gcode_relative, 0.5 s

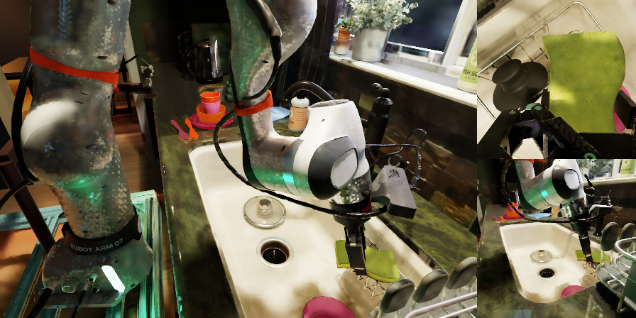R 500 -125 -22, 27 -24 -93, -56 -83 5, 68. Camera 163 -428 454, 19 83 -52, 97 -23 0

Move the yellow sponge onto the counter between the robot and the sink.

G91 G1 X-44.9 Y36.7 Z30.1 A-0.7 B2.8 C-12.0 S28.5
